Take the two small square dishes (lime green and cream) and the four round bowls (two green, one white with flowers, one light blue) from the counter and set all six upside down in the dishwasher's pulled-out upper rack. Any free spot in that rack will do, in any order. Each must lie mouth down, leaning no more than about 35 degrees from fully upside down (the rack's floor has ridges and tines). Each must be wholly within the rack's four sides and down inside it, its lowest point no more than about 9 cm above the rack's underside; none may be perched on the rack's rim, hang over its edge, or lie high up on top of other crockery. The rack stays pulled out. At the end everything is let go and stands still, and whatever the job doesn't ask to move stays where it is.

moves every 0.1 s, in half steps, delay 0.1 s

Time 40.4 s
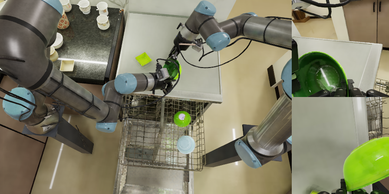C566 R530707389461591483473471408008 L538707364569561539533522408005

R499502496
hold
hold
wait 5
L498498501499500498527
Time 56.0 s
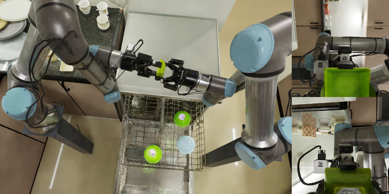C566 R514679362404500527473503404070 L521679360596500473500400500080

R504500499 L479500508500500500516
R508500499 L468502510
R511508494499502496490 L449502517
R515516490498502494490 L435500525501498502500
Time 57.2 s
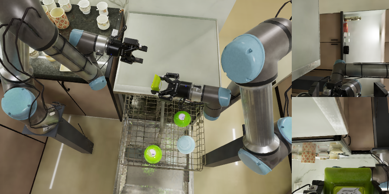C566 R510704352409529530470504405070 L503681385595528490528404497088

R481702405499496425490 L346552636512468587500
R484704408499494425490 L321558613510474588500
R480706420498494426490 L298558581507480585500
R474708431496496427490 L284558557504486584500
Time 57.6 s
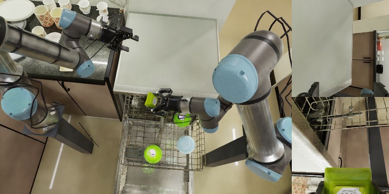C566 R507728340421555528474511404070 L486688402580560505560420499088

R467710442493498426490 L273554529500492579500
R461712448491500426490 L269552507497496576500
R462712450494500423490 L267546484495500570500
R461710448495500420490 L267542467491502567500
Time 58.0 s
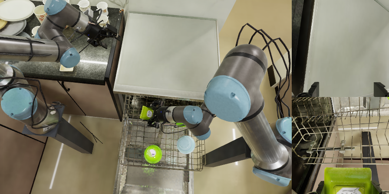C566 R502754334442578525479515403070 L459694405556583508583444501088

R463702448499500419490 L270538453490504564500
R462696446502498420490 L273534443489506560500
R459682454502498426490 L286540443487506556500
R453672460502498433490 L296546447488506552500
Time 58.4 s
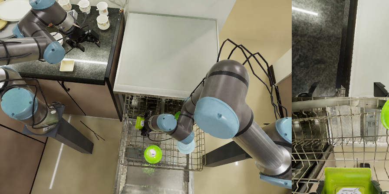C566 R497782327474594524486521403070 L429699399529596503596471501088

R449654472502498444490 L317562463490504547500
R443642481501500452490 L334576475492502541500
R448620488501500463490 L358590492496500536500
R453600494499500470490 L375598505499498530500
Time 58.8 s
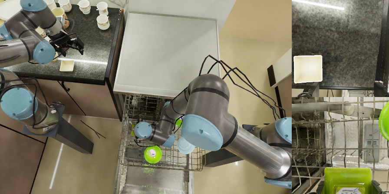C566 R491797324493597524491524403070 L410706396514599499599486501088

R464574496498500479490 L399592511499498526500
R474554499499500485490 L418584514502498521500
R485532499501500491490 L440564512502498516500
R491518499 L457548510501498513500
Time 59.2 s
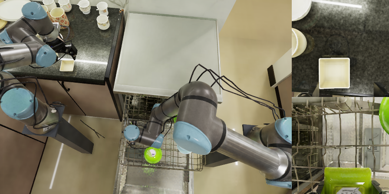C566 R487806324501597524493524403070 L399717397503600500600497502088

R496510500 L472530506500498506500
R498504501 L484518504
L492510501
L496506500
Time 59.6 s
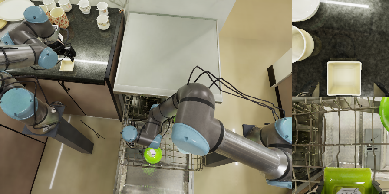C566 R486807324502597524493524403070 L395721398500600500600500502087

hold
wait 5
R500504500 L501504502
R500508500 L501510502
R498518501 L501526502
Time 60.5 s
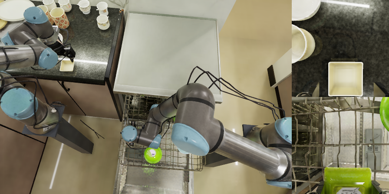C566 R486807324502597525493525403070 L395721398500600500600500502087

R498528501 L503540501
R496532501 L503552501
R496534501 L503560501
R498530501 L502558499
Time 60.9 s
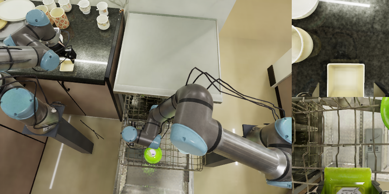C566 R486811324502597525493525403070 L395726398500600500600500502087

R498524501 L502554499
R498518501498500501514 L502542499
R498512501498500501512 L502530499
R498502501498500501512 L502518499
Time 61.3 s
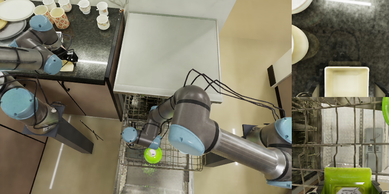C566 R486813324502597524493524403070 L395733398500600500600500502087

R499494498500500500512 L500510500
R498476494500500500512 L500506500500500500460
R498458490 L500502500500500500460
R497426482 L500502500500500500460
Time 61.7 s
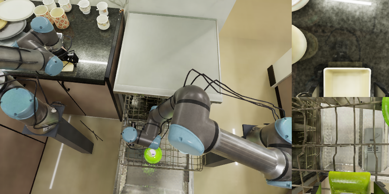C566 R486811323502597524493524403082 L395734398500600500600500502081

R496402478
R496382472 L500500500500500500460
R497372469 L500500500500500500460
R496388474 L500500500500500500460
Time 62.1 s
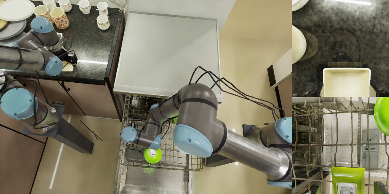C566 R486799320502597524493524403082 L395734398501600500600499502070

R498408477 L500500500500500500460
R499438485
R499462492
R499478496
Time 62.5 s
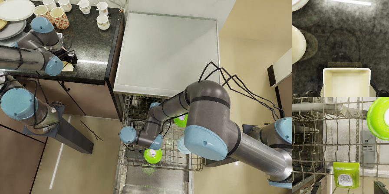C566 R486790318502597524493524403082 L395734399501600500600499502070

R497488499
R497494499
hold
hold
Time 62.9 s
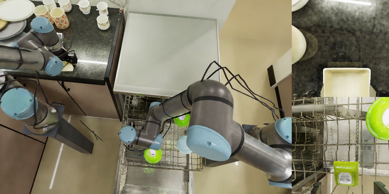C566 R485789318502597524493524403082 L395734399501600500600499502070

hold
hold
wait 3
R503504501
hold
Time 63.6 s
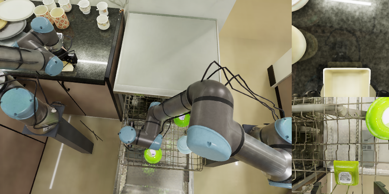C566 R485789318502597524493524403082 L395734399501600500600499502070

hold
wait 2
R504494500499500503505 L499494498
R507486502500500506505 L499486498
R519460504499500515505 L506466498
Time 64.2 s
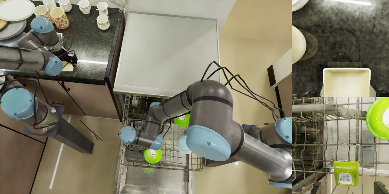C566 R486790318502597524493524403082 L395734398500600500600500502070

R526434507501500525505 L514446497499502498490
R544396513500500540500 L538416492498502490490
R559368520501502553500 L557394487498504484490
R569338534500502566500 L592382484500504472490
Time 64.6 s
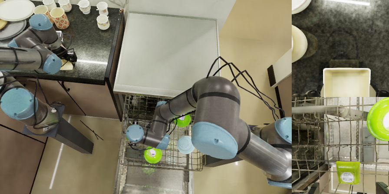C566 R490781319490597524490523403087 L398727398502600499600498502070

R573318545497504576500 L622378483501504463490
R572304560495504583500 L654390495503502456490
R568296572495506588500 L679402504505502451490
R568290577497504589500 L699418516508500448490
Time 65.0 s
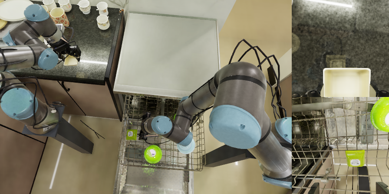C566 R500757327457587523481516403087 L416712397520598500598480500070

R568286577502502589500 L712428528511500444490
R573280568507500585500 L720436527512498442490
R577278561512498583500 L724440526511498440490
R580278557515500580500 L727438512508500437490
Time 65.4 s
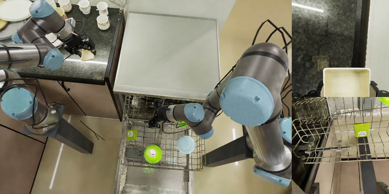C566 R508732336429566524475509404087 L442705400543590505590457500070

R580280557517500577500 L727436499506502436490
R579284566515500578500 L723432479502506433490
R578290575513502579500 L719428462500510432490
R581302583510500577500 L709422437496514429490
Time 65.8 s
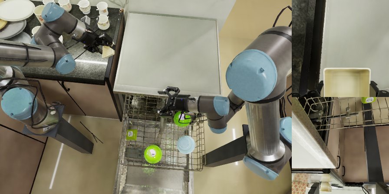C566 R517706344412538528472505404087 L469697399566575505575434497070

R584316586509500574500 L702420417494518427490
R582346574509498563500 L683416390489522425490
R577372563508496555500 L669416369486526424490
R562408545509496540500 L649420351483530423490
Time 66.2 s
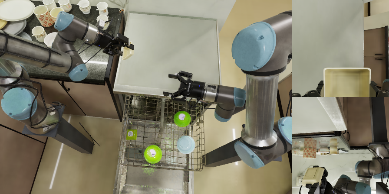C566 R526687353405513529471500404087 L490689390584555499554416495070

R546436532506496528500 L633426338482534424490
R531462518505496518500 L623442346482534425490
R517480511504498509500 L618456354482534430490
R508490505 L608474384485528439490
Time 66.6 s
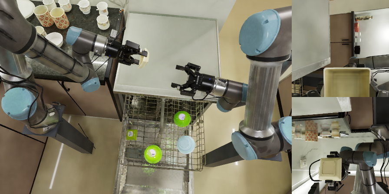C566 R531680357404501528472500404087 L507680371595525484525403496070

R503496503 L599490411489522449490
R503498501 L578500440491516460490
L561504464494510472490
L539504479497506482490
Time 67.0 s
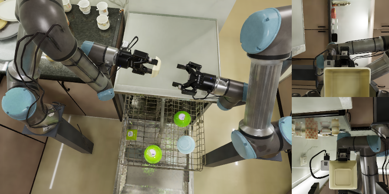C566 R532680357404500528472500404087 L518679361597504474504400499070

L524502489498504490490
L513500495
L507500497
L506500498
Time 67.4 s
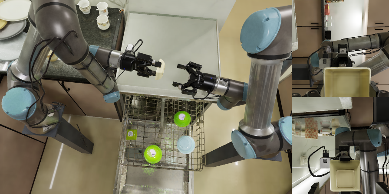C566 R532679357404500527473500404087 L521679360596500473500400500070

hold
hold
hold
hold
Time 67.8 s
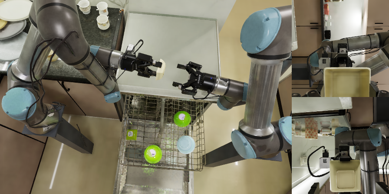C566 R532680357404500527473500404087 L521679360596500473500400500070

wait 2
R494498500
R486498503
R468498510
R450496515502500499500
R439496519
R429496521504500499500
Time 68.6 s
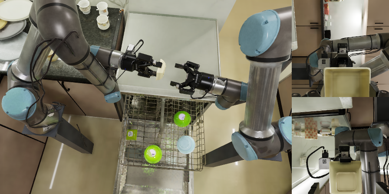C566 R527679358404500527473500404087 L521679360596500473500400500070

R431496520
R434496519
R440496516
R446496514
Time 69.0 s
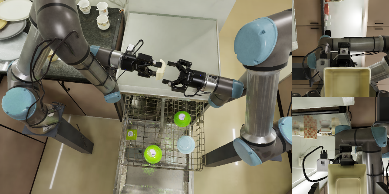C566 R518679361404500527473501404087 L521679360596500473500400500070

R457498512
R469498508
R481498505500500500460
R488498502500500500460
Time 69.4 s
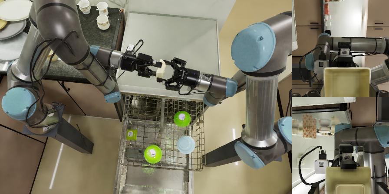C566 R514679362404500527473502404087 L521679360596500473500400500070

R494500502500500500460
hold
R498498501501500502460
R498498501501500502460
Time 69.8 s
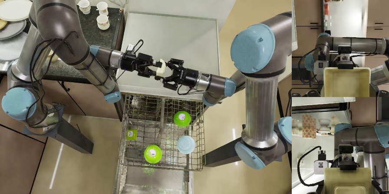C566 R514679362404500527473502404070 L521679360596500473500400500070

R500498500501500502460
R500500500500500500460
hold
hold
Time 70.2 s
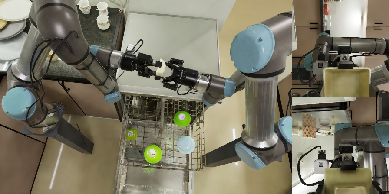C566 R514679362404500527473502404070 L521679360596500473500400500070

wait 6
L498500501500500500518
L497500499500500500518
L494500500500500500518
L490500502500500500518
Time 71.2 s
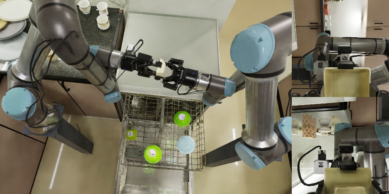C566 R514679362404500527473502404070 L521679360596500473500400500071

R504500500 L479500506500500500516
R508500499 L468500510
R512508493499500498490 L449502517
R517516487499500496490 L434502523501498502500
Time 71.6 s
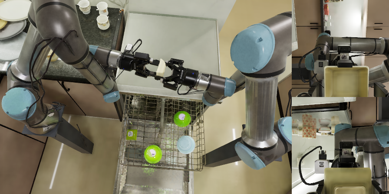C566 R514679362404500527473502404070 L518679361596500473500400500088

R510540477496500489490 L429506544502494506500
R505564468491500482490 L430510563506490511500
R489602455487500473490 L445518596510482520500
R474630443484500463490 L458526625515474528500
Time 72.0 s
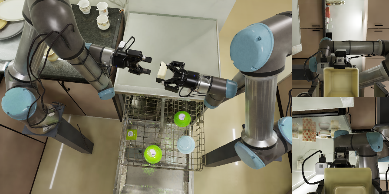C566 R515686359404508528472501404070 L510680368597504477504400498088

R465658430485498454490 L471536659519466540500
R459676419485496448490 L476546685525462548500
R463688407487494443490 L467556699528460558500
R469694401490492440490 L454562706529460566500
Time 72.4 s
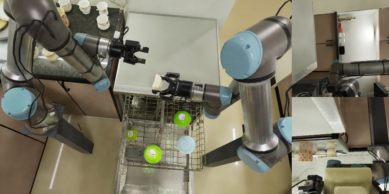C566 R510706350408528525474500404070 L507685389597524493523403490088

R473696397492490439490 L429566702530464572460
R478698397494488438490 L408570696529466577460
R472698404492488439490 L377570677528474579460
R466698410488488440490 L354568663525478582490
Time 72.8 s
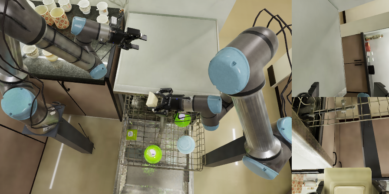C566 R507726339415549521477502403070 L499692411587549510550414485075

R455698416486490441490 L329564640521486582460
R447700422484492442490 L311558621517490583473
R444698421484492440490 L295550595512496583485
R443698417485494439490 L282542574510500582485
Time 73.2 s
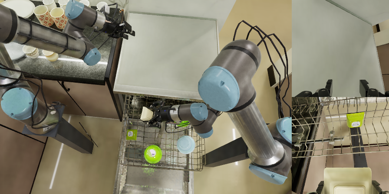C566 R501750330429569514482501402070 L479700428564574520577438483038

R449694410489492438490 L273532550505506580495
R452692403490492435490 L268524531500508579500
R458684401494490434490 L264514511494512575500
R462678399494490434490 L262504494490516574500
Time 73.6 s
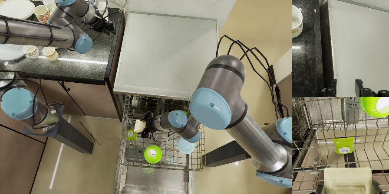C566 R494777317453588507486501401070 L448704434533592520593471479033

R461666404495490436490 L264496476486518570500
R461658408495492436490 L265488463483520568500
R458644418494492440490 L275490460481520563500
R457632426493494443490 L283492459482518560500
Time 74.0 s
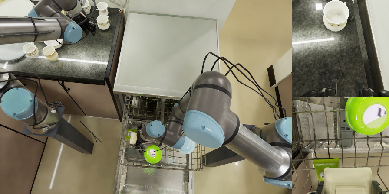C566 R489794308474597504490501401070 L424704431510599514596494474033

R462612440494494451490 L303510472485516555500
R466594449493496458490 L320528487490514551500
R475570462494496468490 L345550508496510544500
R481550473496498478490 L365566522500506540500
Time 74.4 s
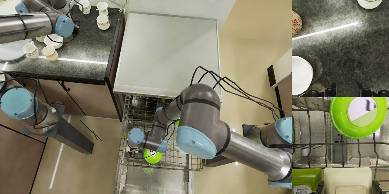C566 R485807301494600501492500400070 L400705429488599509594514467033

R490532485497498486490 L390572527502504533500
R495520491499500492490 L411570532504502528500
R499512496 L435556527503502520500
R501508497 L454542520504500516500
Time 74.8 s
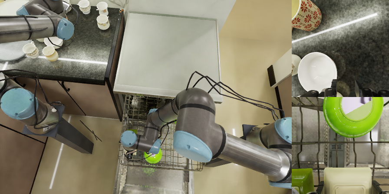C566 R483810299500600500493500400070 L387714432474596510590528466033

R501504497 L471528513502500510500
R502504499 L483518506500500506500
L491510504
L494506500
